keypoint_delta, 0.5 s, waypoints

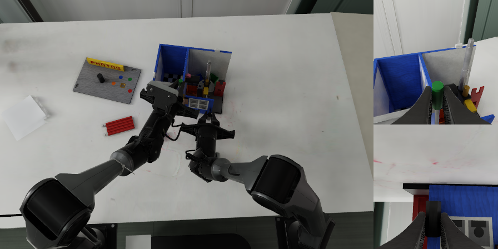R 79 906 361, 13 50 86, -99 -1 15, 16. L -14 747 391, 37 26 89, 93 0 -38, 10. Camera 957, 1 94 35, 100 -1 0

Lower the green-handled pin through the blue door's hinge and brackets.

R500500500485500502515500497 L504504498489501505509501497
